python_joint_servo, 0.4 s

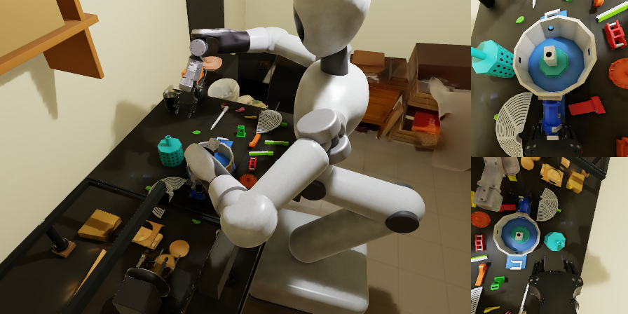R joints 90 29 -82 -73 17 30 68, 539 -30 253, 19 40 -89, 95 16 28, 44. L joints -64 56 89 -103 -14 38 -40, 418 181 41, 26 -25 -93, -97 -3 -26, 47. Camera 44 879 976, 21 -69 -69, -96 -29 0
right.servo_j([1.572, 0.498, -1.430, -1.280, 0.291, 0.530, 1.194])
right.gripper.move(0.044)
left.servo_j([-1.118, 0.980, 1.549, -1.790, -0.243, 0.665, -0.694])
left.gripper.move(0.047)

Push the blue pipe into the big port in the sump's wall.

left.servo_j([-1.117, 0.964, 1.546, -1.792, -0.247, 0.678, -0.690])
left.gripper.move(0.003)
